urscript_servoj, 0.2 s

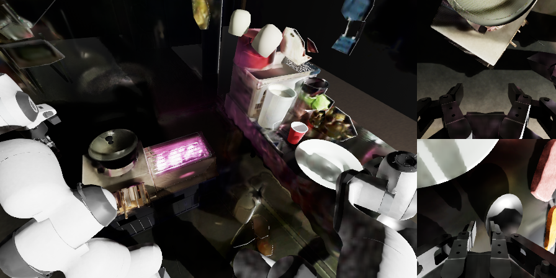R joints -24 -31 -27 -132 -34 132 -100, 271 -704 462, 18 -52 -84, 29 -78 55, 20. L joints 19 -9 26 -95 4 87 29, 339 626 511, 0 0 -100, -49 -87 0, 64. Camera -129 -28 1114, 71 3 -71, 6 -100 3
servoj([-0.4142, -0.5462, -0.4795, -2.3086, -0.5881, 2.3060, -1.7494]) # right
rq_move(194) # right
servoj([0.3316, -0.1570, 0.4491, -1.6642, 0.0704, 1.5229, 0.5133]) # left
rq_move(63) # left

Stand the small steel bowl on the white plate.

servoj([-0.4084, -0.5078, -0.5043, -2.3072, -0.5872, 2.3657, -1.7477]) # right
rq_move(191) # right
